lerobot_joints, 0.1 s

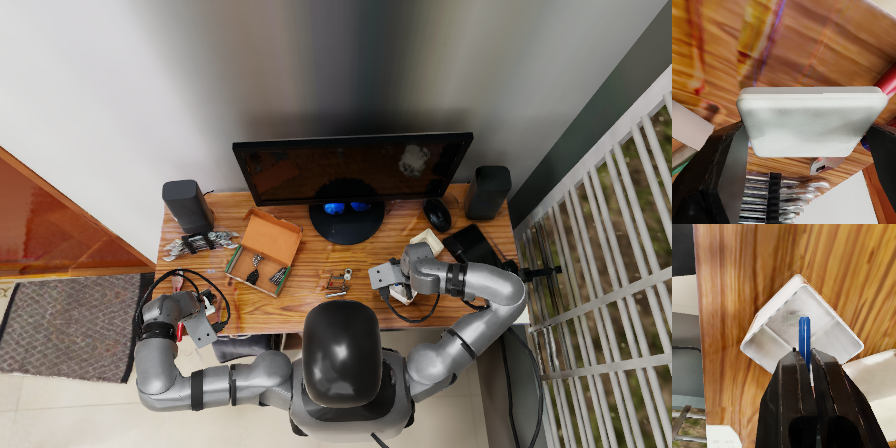R joints -92 -72 81 -39 32 62 57, 220 -142 90, 0 2 -100, 99 15 1, 5. L joints -76 115 -88 -4 46 -50 -24, 193 343 61, 21 9 -97, -42 91 -1, 64. Camera -45 11 1092, 39 0 -92, -4 -100 -2
{"right_j1.pos": -91.9, "right_j2.pos": -71.6, "right_j3.pos": 80.6, "right_j4.pos": -38.6, "right_j5.pos": 31.8, "right_j6.pos": 62.1, "right_j7.pos": 56.6, "right_grip.pos": 6, "left_j1.pos": -75.6, "left_j2.pos": 114.7, "left_j3.pos": -87.6, "left_j4.pos": -4.0, "left_j5.pos": 46.2, "left_j6.pos": -50.0, "left_j7.pos": -24.4, "left_grip.pos": 80}

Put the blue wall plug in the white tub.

{"right_j1.pos": -86.7, "right_j2.pos": -70.9, "right_j3.pos": 82.8, "right_j4.pos": -37.2, "right_j5.pos": 28.9, "right_j6.pos": 59.3, "right_j7.pos": 51.7, "right_grip.pos": 0, "left_j1.pos": -75.6, "left_j2.pos": 114.7, "left_j3.pos": -87.6, "left_j4.pos": -4.0, "left_j5.pos": 46.2, "left_j6.pos": -50.0, "left_j7.pos": -24.4, "left_grip.pos": 29}
